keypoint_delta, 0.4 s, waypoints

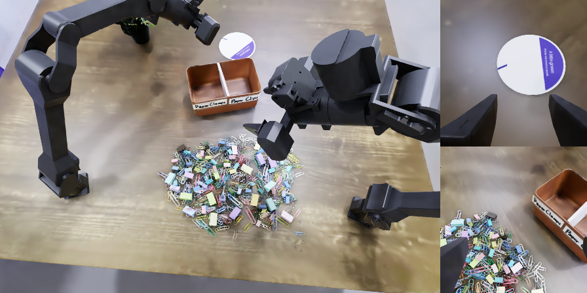R 75 400 237, -67 65 36, 48 0 88, 86. L -46 521 601, 52 71 48, 67 2 -74, 38. Camera 678, 0 93 37, 100 0 0

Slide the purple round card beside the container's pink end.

R500500500 L423392435467532481451535477
